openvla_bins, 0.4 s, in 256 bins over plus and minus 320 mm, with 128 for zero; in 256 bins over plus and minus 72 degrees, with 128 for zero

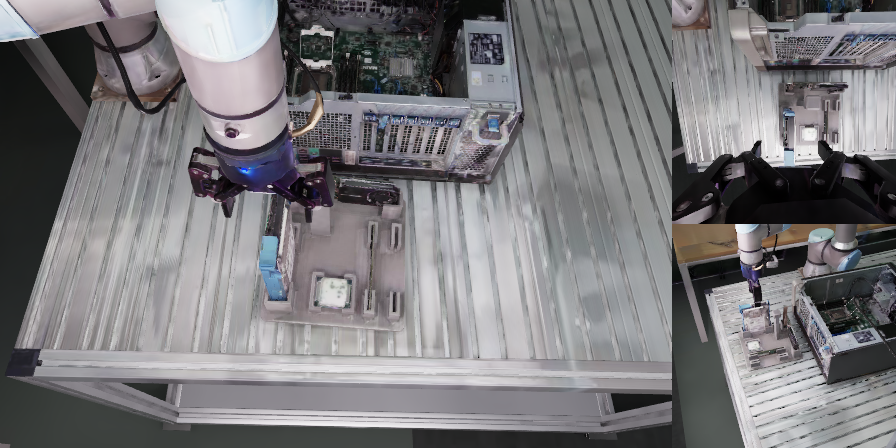R -78 -13 584, 0 46 89, 100 7 -4, 90. Camera 700, 0 -46 -89

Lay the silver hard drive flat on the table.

129 132 136 128 128 128 179
